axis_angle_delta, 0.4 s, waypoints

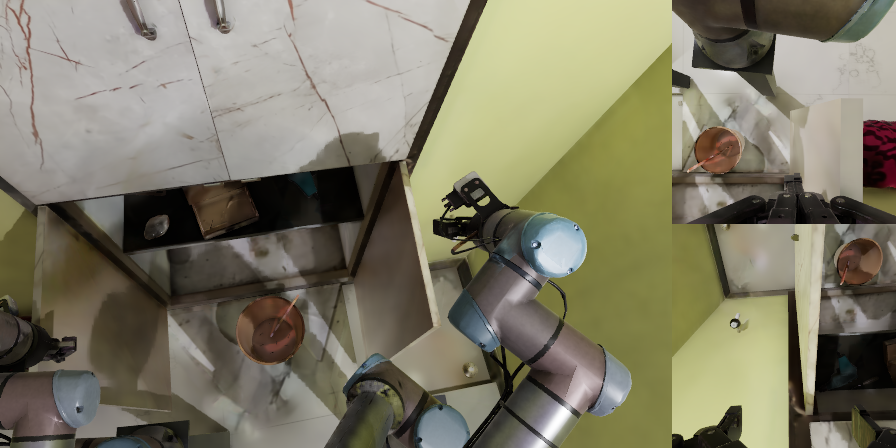R 370 -360 1389, 49 -2 -87, 0 100 -2, 88. L 218 434 1188, 0 0 -100, -9 100 0, 0. Camera 52 -32 2183, 38 -10 -92, -9 -99 7

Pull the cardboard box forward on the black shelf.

left position: -0.2 2.5 -0.5; rotation: -0.47 -0.22 0.85 0.1; gripper: 0.0
